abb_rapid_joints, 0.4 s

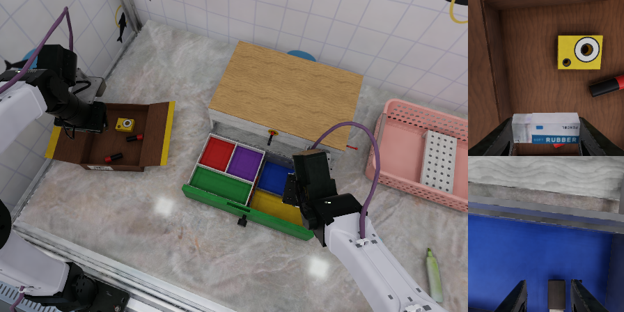R joints 34 112 74 -24 10 22, 401 -76 56, 47 11 -87, 16 -99 -4, 29. L joints 21 104 77 -50 0 8, 359 449 95, 22 9 -97, 25 -97 -3, 42. Camera 144 0 753, 36 14 -92, 35 -94 0
T_ROB_R: MoveAbsJ [34.4,112.3,73.8,-23.9,9.6,22.2], vmax, fine, tool0;
T_ROB_R: g_MoveTo 29.0;
T_ROB_L: MoveAbsJ [21.0,104.5,77.2,-49.5,0.0,7.5], vmax, fine, tool0;
T_ROB_L: g_MoveTo 42.1;

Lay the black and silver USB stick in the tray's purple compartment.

T_ROB_R: MoveAbsJ [34.3,116.3,73.8,-24.7,9.5,22.2], vmax, fine, tool0;
T_ROB_R: g_MoveTo 28.1;
T_ROB_L: g_MoveTo 31.5;
